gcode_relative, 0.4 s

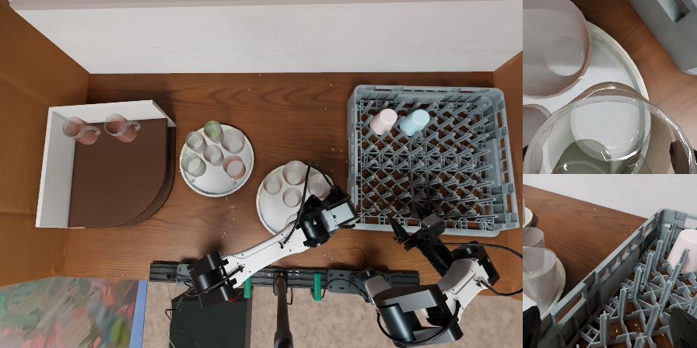R 215 -334 207, 83 50 -25, 52 -85 0, 72. L 215 -123 147, 26 -22 -94, -64 -77 1, 71. Camera 146 7 1042, 20 7 -98, 3 -100 -6

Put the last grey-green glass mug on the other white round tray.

T1 G91 G1 X0.0 Y0.0 Z0.0 A0.0 B0.0 C0.0 S72.7
T2 G91 G1 X3.6 Y3.6 Z-43.8 A0.2 B0.1 C-0.1 S60.6
